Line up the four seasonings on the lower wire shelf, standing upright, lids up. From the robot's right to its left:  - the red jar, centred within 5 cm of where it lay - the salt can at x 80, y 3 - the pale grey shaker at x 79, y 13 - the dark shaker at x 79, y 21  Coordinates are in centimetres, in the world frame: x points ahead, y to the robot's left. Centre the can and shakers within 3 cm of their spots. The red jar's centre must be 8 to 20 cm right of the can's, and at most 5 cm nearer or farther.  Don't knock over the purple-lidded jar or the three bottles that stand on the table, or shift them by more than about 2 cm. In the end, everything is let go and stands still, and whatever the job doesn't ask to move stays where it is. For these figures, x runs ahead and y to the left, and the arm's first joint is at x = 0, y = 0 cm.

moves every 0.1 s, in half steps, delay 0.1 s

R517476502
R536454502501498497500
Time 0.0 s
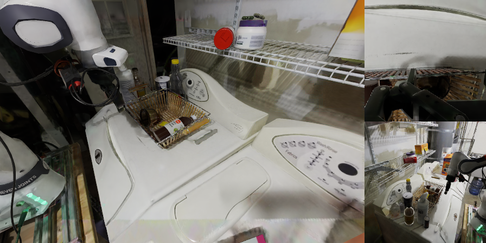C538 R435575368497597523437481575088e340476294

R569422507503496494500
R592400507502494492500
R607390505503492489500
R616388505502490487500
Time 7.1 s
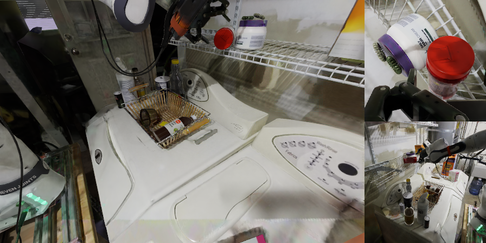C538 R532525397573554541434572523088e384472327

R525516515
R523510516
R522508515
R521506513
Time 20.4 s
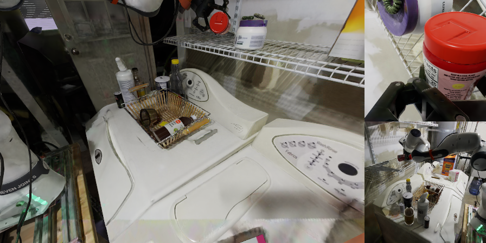C538 R540521421577564500437576513065e393483355

R495466452478520457490
R499466454478520457490
R505466458478520457490
R509470467463506473490
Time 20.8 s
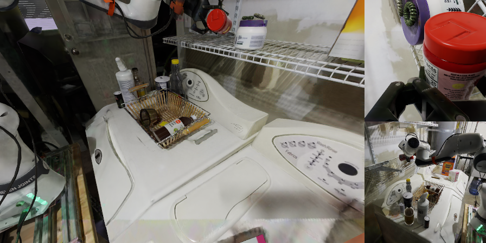C538 R539519417587547487454588506065e388483357

R507472473449492488490
R507470475423476503490
R506464474403466512490
R503464473388460518490
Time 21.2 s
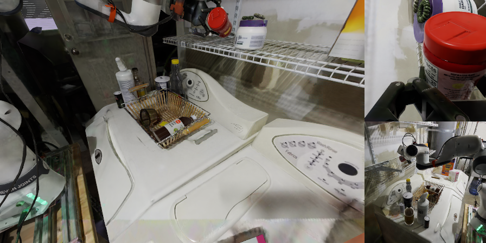C538 R540520417590540482456582464065e387484359

R501466474383456521490
R499466475380454524490
R499462475380454524490
R497460474390458522490
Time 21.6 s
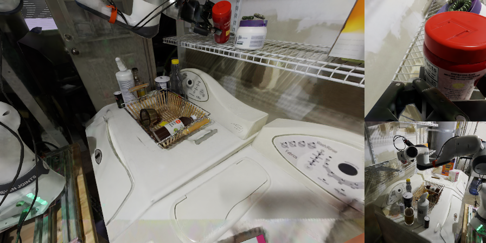C538 R541520417590539481465538414065e388484359

R496460472401464520490
R496470472434478513490
R496480472462490506490
R496488472484500500490
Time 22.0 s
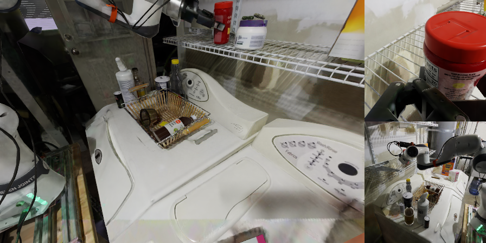C538 R541520417590539481477506403065e389483357

R494492473493504500490
R496490472
R496492472
R496498472
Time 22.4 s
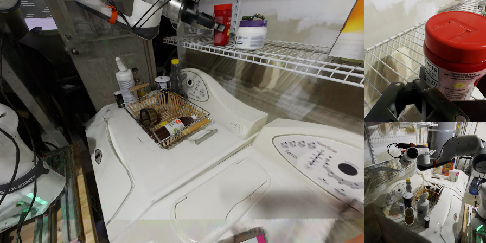C538 R541521417590539481478503402065e389483357

R496498472
R496504472502506499490
R496510472502506499490
R497510471503506501490
